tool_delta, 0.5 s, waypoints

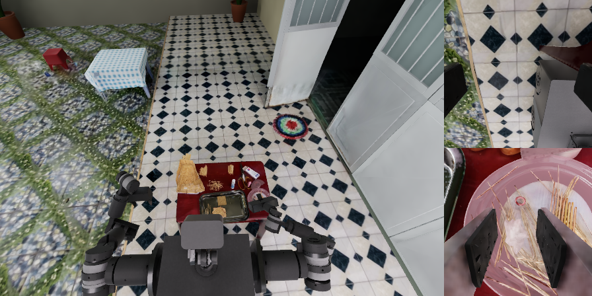R 222 1196 511, -15 81 57, 96 -1 27, 30. L -473 1107 452, 1 100 -3, 100 -1 6, 86. Camera 1234, 0 79 62, 100 0 0

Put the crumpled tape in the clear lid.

R505507418497475507499 L500500500500500500500
